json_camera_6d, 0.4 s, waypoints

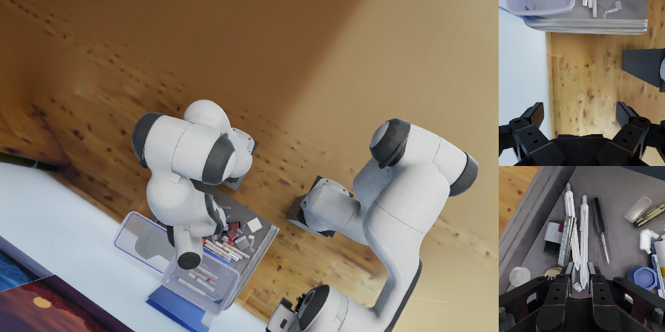R -246 215 1200, -20 -22 95, 97 8 22, 16. L 128 445 882, -2 20 98, 52 -83 18, 85. Camera 1259, 0 -16 -99
{"right": {"position": [-0.246, 0.215, 1.200], "rotation": [0.127, -0.971, -0.201, 0.972, 0.081, 0.221], "gripper": 0.016}, "left": {"position": [0.128, 0.445, 0.882], "rotation": [-0.852, -0.515, 0.089, 0.523, -0.834, 0.177], "gripper": 0.085}}

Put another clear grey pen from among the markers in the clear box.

{"right": {"position": [-0.244, 0.213, 1.212], "rotation": [0.130, -0.973, -0.192, 0.976, 0.090, 0.200], "gripper": 0.016}, "left": {"position": [0.128, 0.445, 0.882], "rotation": [-0.852, -0.516, 0.089, 0.523, -0.834, 0.177], "gripper": 0.085}}
